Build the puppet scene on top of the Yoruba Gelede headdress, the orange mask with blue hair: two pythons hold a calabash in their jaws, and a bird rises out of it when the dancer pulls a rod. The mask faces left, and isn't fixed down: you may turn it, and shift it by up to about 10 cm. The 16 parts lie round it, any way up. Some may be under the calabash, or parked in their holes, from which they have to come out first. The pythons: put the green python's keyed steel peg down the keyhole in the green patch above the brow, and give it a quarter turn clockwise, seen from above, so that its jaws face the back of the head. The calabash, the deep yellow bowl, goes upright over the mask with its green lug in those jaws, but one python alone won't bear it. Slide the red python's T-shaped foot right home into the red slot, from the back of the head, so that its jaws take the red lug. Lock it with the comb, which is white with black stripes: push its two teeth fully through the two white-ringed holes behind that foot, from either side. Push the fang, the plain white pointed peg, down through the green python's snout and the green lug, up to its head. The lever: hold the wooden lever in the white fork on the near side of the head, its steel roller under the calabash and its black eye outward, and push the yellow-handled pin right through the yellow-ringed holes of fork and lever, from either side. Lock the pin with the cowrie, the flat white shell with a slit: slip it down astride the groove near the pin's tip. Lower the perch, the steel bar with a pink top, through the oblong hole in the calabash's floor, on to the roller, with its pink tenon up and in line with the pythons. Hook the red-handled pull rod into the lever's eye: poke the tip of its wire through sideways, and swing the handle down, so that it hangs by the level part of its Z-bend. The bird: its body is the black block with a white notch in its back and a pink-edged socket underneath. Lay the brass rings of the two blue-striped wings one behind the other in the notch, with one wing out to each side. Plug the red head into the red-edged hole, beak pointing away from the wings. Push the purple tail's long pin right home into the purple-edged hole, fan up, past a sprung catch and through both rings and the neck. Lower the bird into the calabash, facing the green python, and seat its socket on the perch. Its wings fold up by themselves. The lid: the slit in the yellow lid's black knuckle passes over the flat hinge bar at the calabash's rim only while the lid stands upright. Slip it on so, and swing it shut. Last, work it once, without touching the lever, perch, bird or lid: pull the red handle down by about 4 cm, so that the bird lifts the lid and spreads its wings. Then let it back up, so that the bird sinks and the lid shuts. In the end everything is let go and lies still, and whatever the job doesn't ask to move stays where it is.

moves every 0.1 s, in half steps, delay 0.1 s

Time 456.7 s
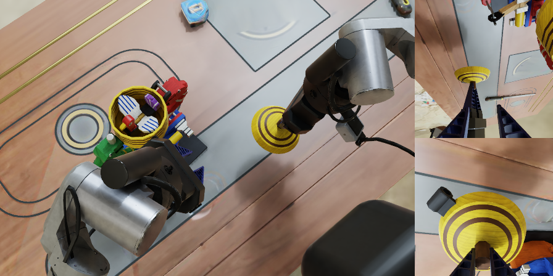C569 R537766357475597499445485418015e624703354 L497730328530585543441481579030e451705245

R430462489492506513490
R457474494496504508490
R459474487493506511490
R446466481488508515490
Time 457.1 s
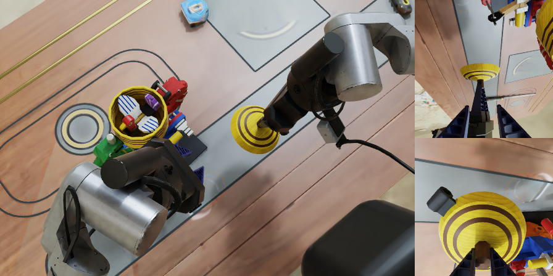C569 R527761355468595496442477422015e618704356 L497730328530585543441481579030e451705245

R435458474487506517490
R460472485493504511490
R464472477490504512490
R454464466482506519490
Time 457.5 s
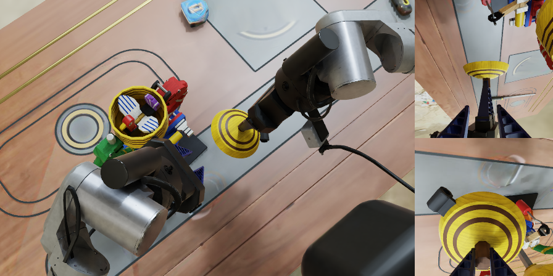C569 R518755351459591491442466426015e614705357 L497730328530585543441481579030e451705245

R456466467483504519490
R460468466482502519490
R455464457475502524490
R473476472484502514490
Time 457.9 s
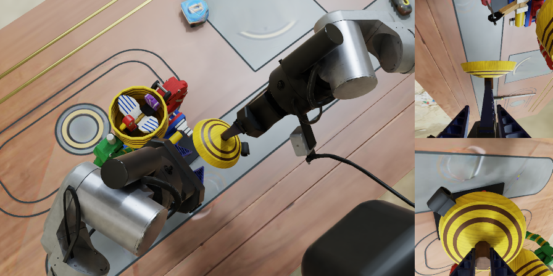C569 R508748344447582480446448434015e614707357 L497730328530585543441481579030e451705245

R480480473484500514490
R472472463478500523490
R480482475485500516490
R488484479486498514490
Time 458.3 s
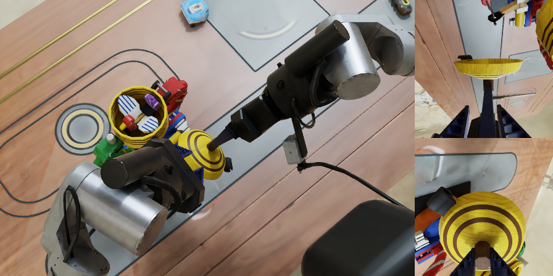C569 R503744338437571470453434442015e616710357 L497730328530585543441481579030e451705245

R483480476483498517490
R484482478483500517490
R492488484491500510490e510498498
R493490488492498507490e508494497
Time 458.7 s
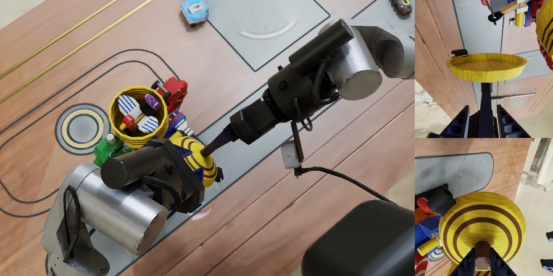C569 R500741334430561463460424449015e618713357 L497730328530585543441481579030e451705245

R491490488493498509490
R492490490493500509490
R493492488492500507490
R493488488492500507490
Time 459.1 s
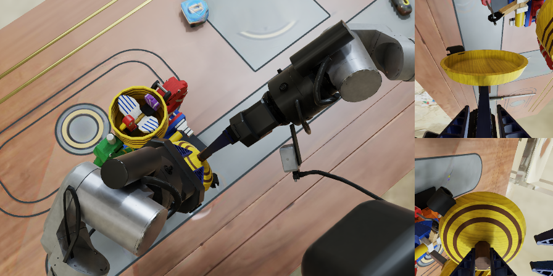C569 R499740332427555459465419453015e619714357 L497730328530585543441481579030e451705245

R493490488492498507490
R493490488494498506490
R495492493496500506490
R499494496
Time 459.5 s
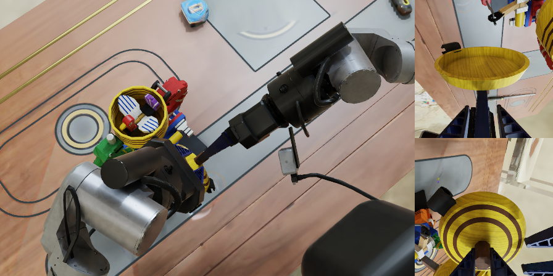C569 R497738330425550457469415457015e619716356 L497730328530585543441481579030e451705245

R499496498
R499496498
R499496498
R499496498
R499496498
R500496500
R500496500
hold
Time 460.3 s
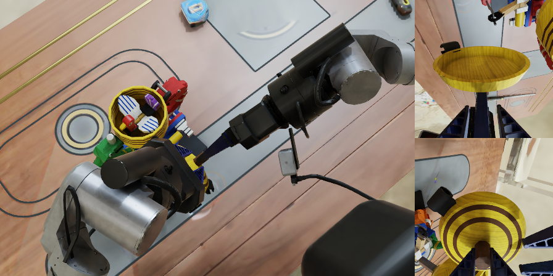C569 R497738330425549456470415457016e619716356 L497730328530585543441481579030e451705246

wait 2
L503510503
L507518508
L510530511498502501500
L511532513
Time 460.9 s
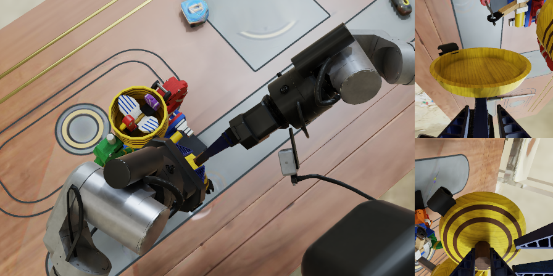C569 R497738330424549456470415457016e619716356 L498732329530585544441480579030e451705246

L510528509
L507522508
L507518508
L506518506
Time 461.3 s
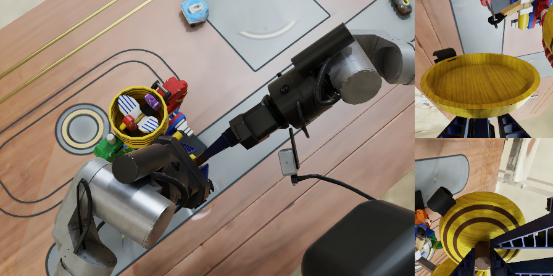C569 R497738330425549456470415457016e619716356 L499736331530585543442480579030e451707247

L506516504
L505512502
L506512504
L506514506
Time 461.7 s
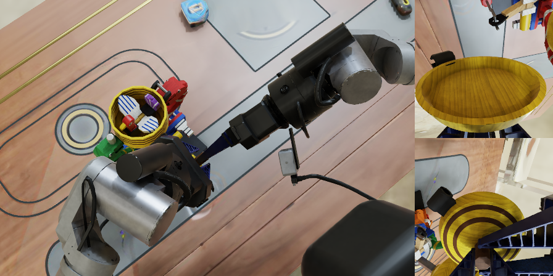C569 R497738330425549456470415457016e619716356 L500738332530585543442480579030e451709248

L506514504
L503508501498502501470
L502504499498502501470
L502502499500500500483
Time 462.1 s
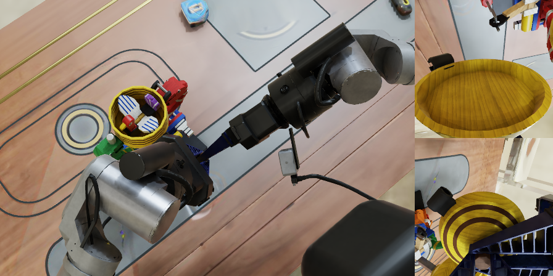C569 R497738330424549456470415457016e619716356 L500740332530585542443481580016e451709249

L502502499500500500485
L502502499500500500485
L500502500500500500485
L500502500
L502502499
L502502499
L500502500
R500500500500500500514 L500502500
R500500500500500500508 L500502500
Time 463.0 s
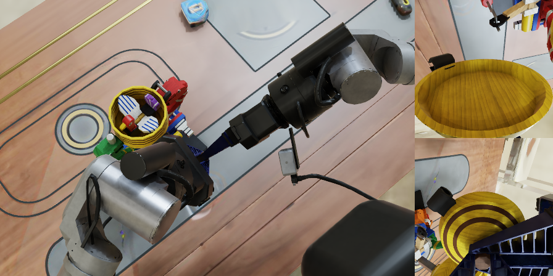C569 R497738330425549456470415457016e619716356 L500740332530586543442480579016e451709249

R500500500499500498506 L500502500
L500502500
L503500501
hold
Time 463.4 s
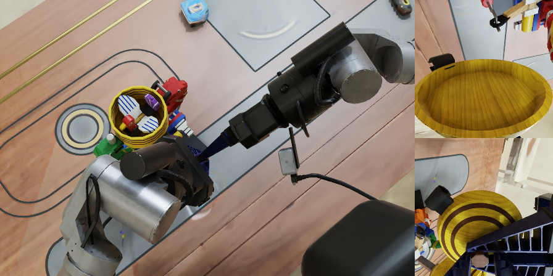C569 R497737330425549456470415457023e619716356 L500740332530586542442481579016e451709249

hold
R508496505
R518490508
R531480521
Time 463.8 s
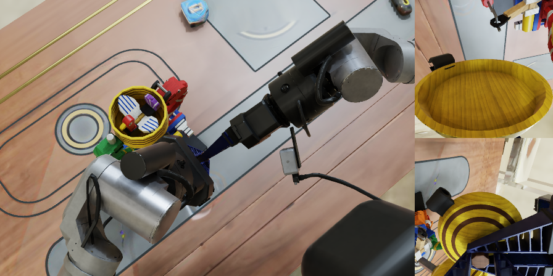C569 R498737330425549456469415457023e620715356 L501740332530586542443481580016e451709249

R539476526
R530484525510498505500
R518496519517496507500
R519502517525492510500
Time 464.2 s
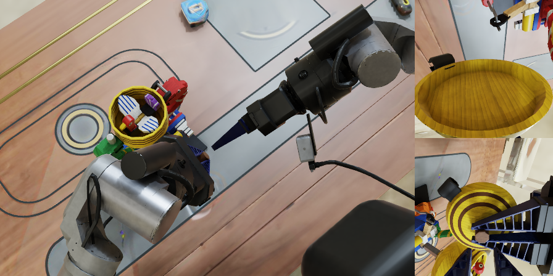C569 R504733334425550457471416453023e626713354 L501740332530586542443481579016e451709249

R525502521532490512500
R525502523534490511500
R525500523535490513500
R525502523536490512500
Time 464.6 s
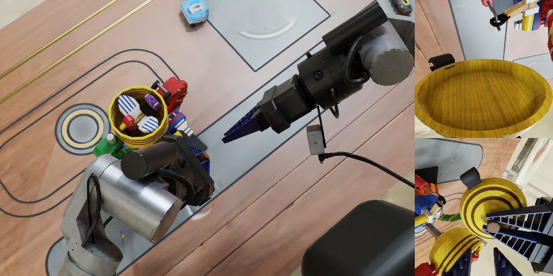C569 R509733339423552463482427434023e631712352 L501740332530586542443481579016e451709249

R525502523534490511500
R523502523533488509500
R523502523533488509500
R526500525535490509500
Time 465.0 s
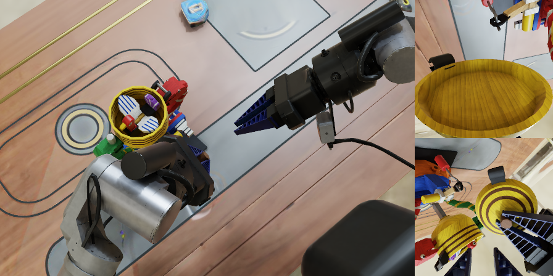C569 R514734343422554470494445416023e636711349 L501740332530586542443481579016e451709249

R526502525535490509500
R525502521535488509500
R525502521535488509500
R525500523536488506500
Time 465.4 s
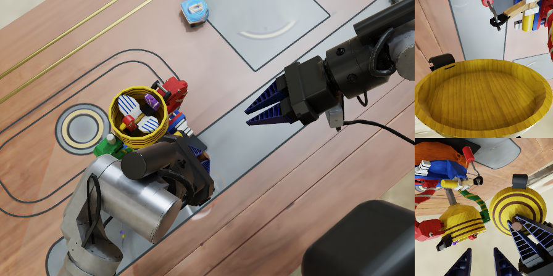C569 R519734348420556478505469405023e641709346 L501740332530586542443481579016e451709249

R525502523536488504500
R525502523536488504500
R526502525536488504500
R525502523536488504500
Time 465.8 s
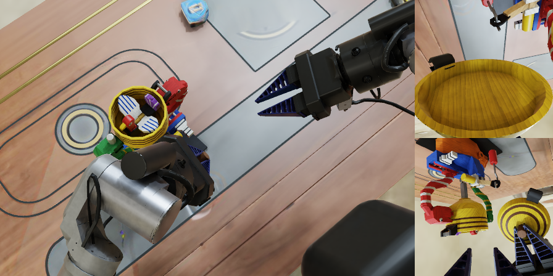C569 R524734353420558485515495401023e645709343 L501740332530586542443481579016e451709249

R523502523536488504500
R523502522536486504500
R523500522535486502500
R524500525535488502500
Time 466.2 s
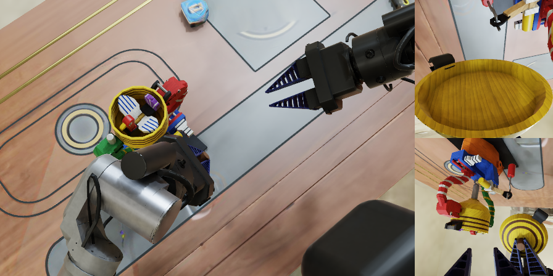C569 R529734358419558492524521405023e647713341 L501740332530586542443481579016e451709249

R524500525535488502500
R526500525534488500500
R526500525536488500500
R524500525536488500500
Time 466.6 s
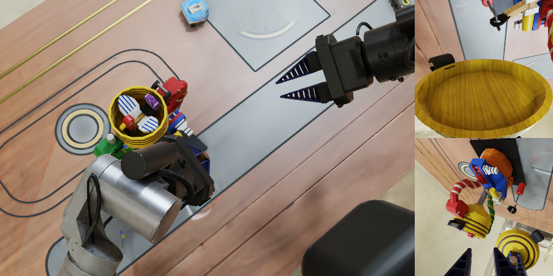C569 R534735363419559500533544417023e649718340 L501740332530586542443481579016e451709249

R523500523535486498500
R523500523535486498500
R524500525535488498500
R523500523531488497500
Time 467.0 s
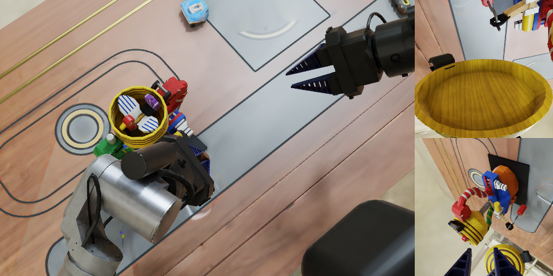C569 R538735367420559507541564435023e650722339 L501740332530586542443481579016e451709249

R519500518526490497500
R517500517521492499500
R509500507513496500500
R507500508510498498500
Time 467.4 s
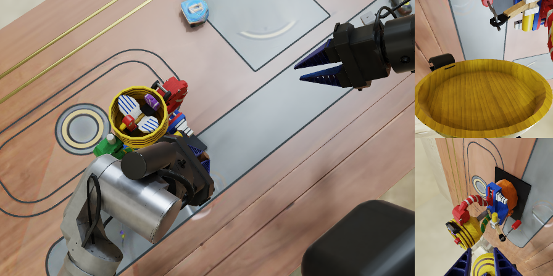C569 R542735371420559512546573450023e650724338 L501740332530586542443481579016e451709249

R509500507512496498500
R510502509515494499500
R510502511515494499500
R512500510515496499500
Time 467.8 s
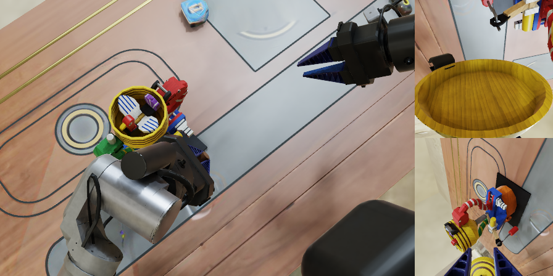C569 R543735372420558514549577458023e650726337 L501740332530586542443481579016e451709249

R507500508508498499500
hold
hold
hold
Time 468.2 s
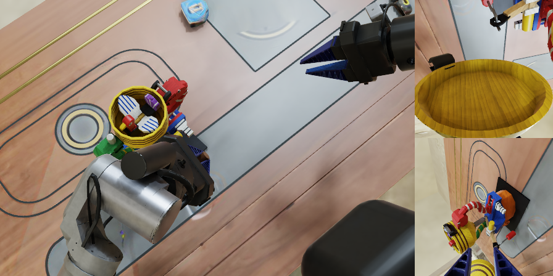C569 R545735374420558516549578463023e650726337 L501740332530586542443481579016e451709249

hold
R495500493493502498500 L498500501503492503490
R490500489485504499500 L498500501506484504490
R481500483474506499500 L497500497509478507490
R477500478465508498500 L497498497510472509490
R475500477465510498500 L499498496510470511490
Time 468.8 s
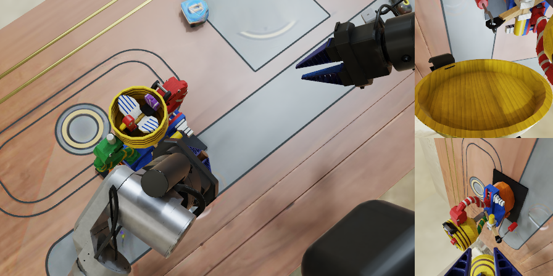C569 R542735370421561510549571450023e649723339 L500740333520584550432475569016e451708247

R475500477465510498500 L499498496512470510490
R476502475465508498500 L497500497512468510490
R475500477465508498500 L497500497512468510490
R475500477465510498500 L501500496510470511490
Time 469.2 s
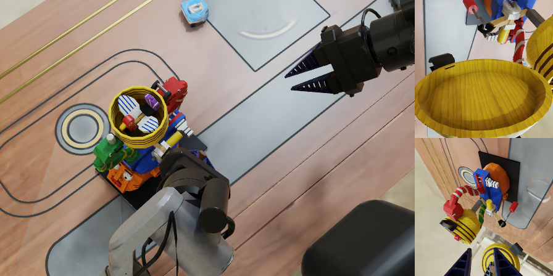C569 R537735365422563498546555430023e647717342 L499739333501580560419466548016e451704247

R475500477465510498500 L501500496510470511490
R474502475465508498500 L501500497506484506490
R475500477465508498500 L503502497
R475500477465510498500
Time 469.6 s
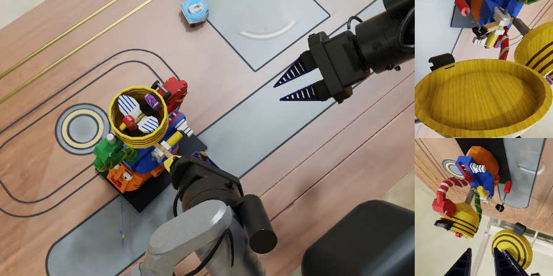C569 R532735360423563487542534415023e644714344 L499739333487576564415459532016e453702251

R475500477465510498500
R474500475463508498500
R474498475463508498500
R474498475463510498500
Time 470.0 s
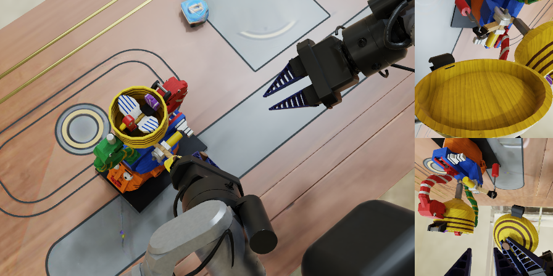C569 R527735355423559476536509407023e640715347 L499739333487576564415459532016e453702251

R471500474463510498500
R473500473465508498500
R473500473465508498500
R473498473463508498500
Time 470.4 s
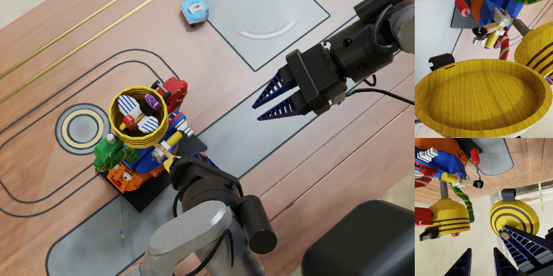C569 R521735350422553467529484406023e637718349 L499739333487576564415459532016e453702250

R473500473463508498500
R474500475464508500500
R473500473464508500500
R475502471463508498500
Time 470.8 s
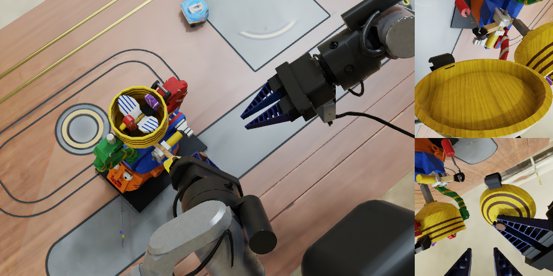C569 R516734345420544459523459412023e635721350 L499740333487576564415459532016e453702250

R475502471464508496500
R485502482480504497500
R487500481483504500500
R483498483477506500500
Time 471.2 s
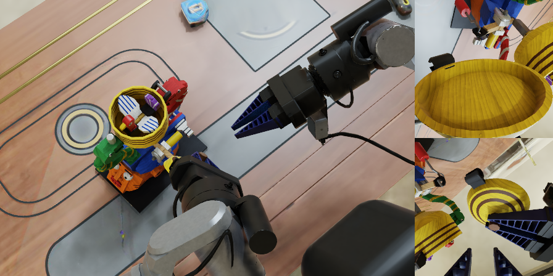C569 R512734341419537455518442420023e634724350 L499740333487576564415459532016e453702250

R484502480476504498500
R491502488487502500500
R491500488490502502500
R491500488487502500500
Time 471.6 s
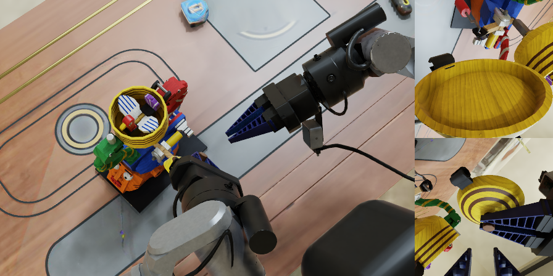C569 R509734338417531453515432428023e633726350 L499740333487576564415459532016e453702250

R491500486485502499500
R490500489485504499500
R489502487485504499500
R494502489491502499500
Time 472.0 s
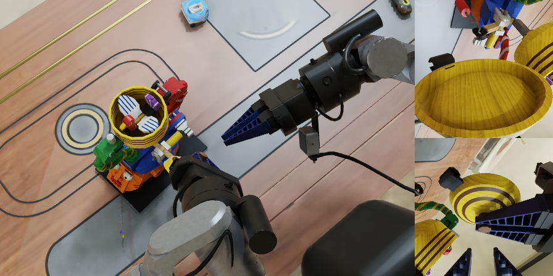C569 R507734337416527453513426434023e633728350 L499740333487576564415459532016e453702250

R497502492
hold
hold
hold
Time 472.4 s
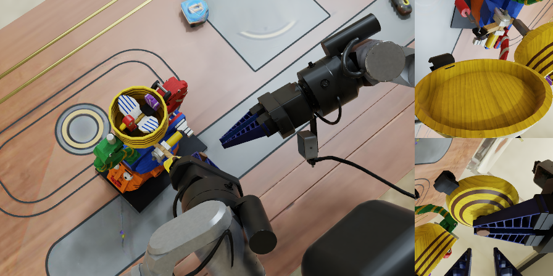C569 R507734336416526453512424436023e632728350 L499740333487576564415459532016e453702250

hold
R489502493
R476506487
R472508482
R475506484500498500500
R480504486
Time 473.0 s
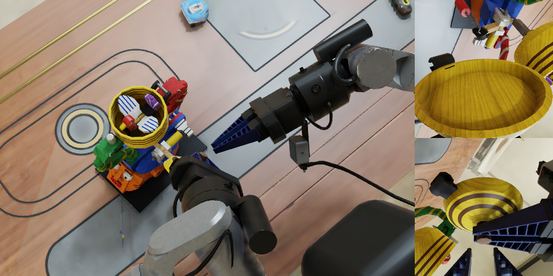C569 R503735333416526453512424436023e629729351 L499740333487576564415459532016e453702250

R481504490
R487504494
R489502493
R490502495
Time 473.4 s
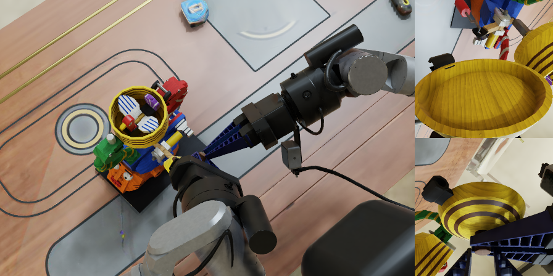C569 R500736331416526452512424436023e626730352 L499740333487576564415459532016e453702250

R489504493
R489504493
R492502495
R495500498500498500477
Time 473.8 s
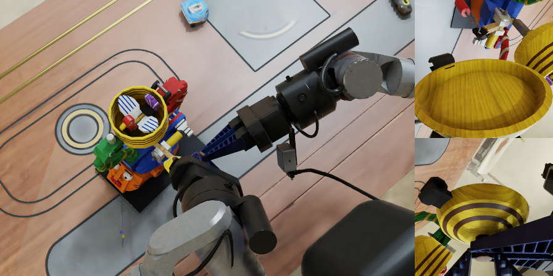C569 R498737330416526452512424436023e625730353 L499740333487576563415459532016e453702250

R497500499500498500477
R500500500500500500485
R500500500500500500485
R500500500500500500485
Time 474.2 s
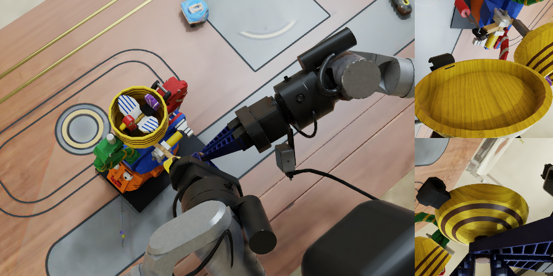C569 R497737330417527452513424436016e624730353 L498740333487576563415459532016e453702250

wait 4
L500500500500500500514
L500500500500500500508
L500500500500500500506
hold
hold
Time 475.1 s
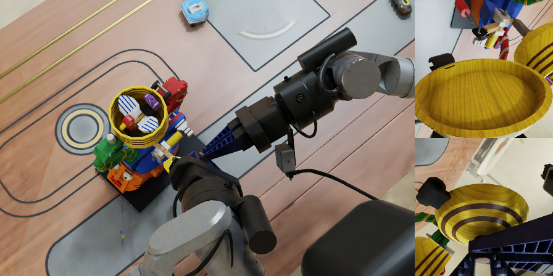C569 R497737330417527452513424436016e624730353 L498740333487576563415459532024e453702250

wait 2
L502490493
L503482486
L504466475
L505458466
